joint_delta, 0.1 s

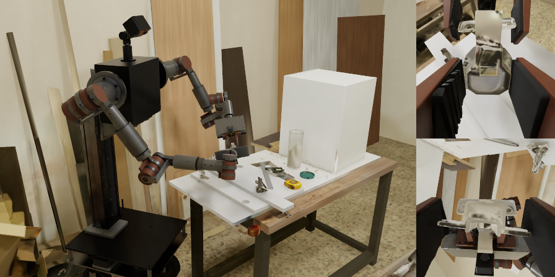R joints -58 98 108 -63 58 102 75, 483 -2 210, -20 93 -31, -93 -28 -22, 52. L joints -114 -79 140 -120 -20 73 2, 462 57 219, 35 -69 -64, -93 -30 -18, 30. Camera 941 -1617 887, -32 88 -34, 94 34 0

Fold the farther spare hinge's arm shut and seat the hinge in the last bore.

R490487492527560485469495 L511512490499487455532494
